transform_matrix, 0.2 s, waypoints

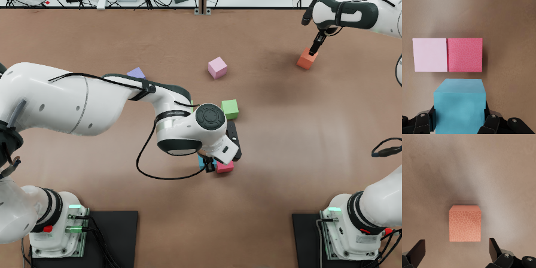R 664 -467 118, -1 -1 -100, 86 -52 0, 89. L 173 -8 118, -1 0 -100, -99 -15 1, 59. Camera -86 7 1022, 36 1 -93, 1 -100 0
right matrix: 0.515 0.857 -0.012 0.664 0.857 -0.516 -0.010 -0.467 -0.015 -0.005 -1.000 0.118; gripper: 0.089
left matrix: 0.153 -0.988 -0.009 0.173 -0.988 -0.153 0.000 -0.008 -0.002 0.009 -1.000 0.118; gripper: 0.059

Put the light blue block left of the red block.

right matrix: 0.509 0.861 -0.003 0.670 0.861 -0.509 0.002 -0.466 0.000 -0.004 -1.000 0.112
left matrix: 0.151 -0.988 -0.007 0.173 -0.988 -0.151 0.004 -0.005 -0.005 0.007 -1.000 0.118; gripper: 0.018
